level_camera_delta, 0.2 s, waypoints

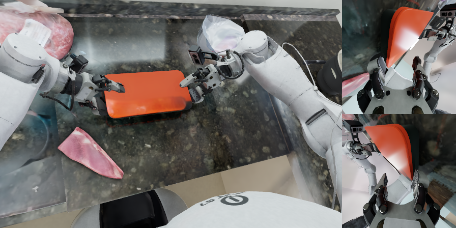R 255 643 320, -74 52 -42, 63 76 -18, 71. L 33 645 267, 85 53 0, 47 -75 47, 71. Camera 710, 29 90 33, 95 -30 0

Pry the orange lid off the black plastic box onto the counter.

R482492497487498501495 L521491503489503492496
